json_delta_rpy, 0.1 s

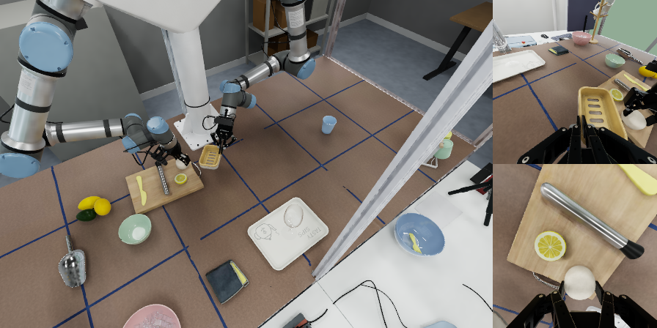R 197 -218 52, -7 18 -98, -92 -38 0, 65. L 312 -47 126, 43 -53 -74, -68 -72 12, 8. Camera 1066 -398 1074, -51 34 -79, 56 83 -1

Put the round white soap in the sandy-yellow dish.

{"right": {"position": {"x": -0.1, "y": -0.6, "z": 11.5}, "rotation": {"roll": -0.1, "pitch": 0.0, "yaw": 0.3}, "grip": 0.29}, "left": {"grip": 0.00}}
